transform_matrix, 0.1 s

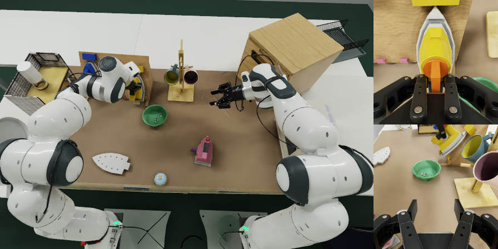R 584 -138 206, 10 86 -50, 99 -12 0, 64. L 672 288 147, 38 -2 -93, -7 -100 -1, 25. Camera -28 -24 1046, 48 1 -88, 3 -100 1
right matrix: 0.061 0.993 0.099 0.584 0.499 -0.116 0.859 -0.138 0.864 -0.003 -0.503 0.206; gripper: 0.064
left matrix: 0.923 -0.072 0.379 0.672 -0.069 -0.997 -0.020 0.288 0.379 -0.008 -0.925 0.147; gripper: 0.025

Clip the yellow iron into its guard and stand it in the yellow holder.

right matrix: 0.061 0.993 0.098 0.584 0.499 -0.115 0.859 -0.138 0.864 -0.004 -0.503 0.206
left matrix: 0.897 -0.056 0.439 0.686 -0.051 -0.998 -0.024 0.285 0.439 -0.001 -0.898 0.151; gripper: 0.000
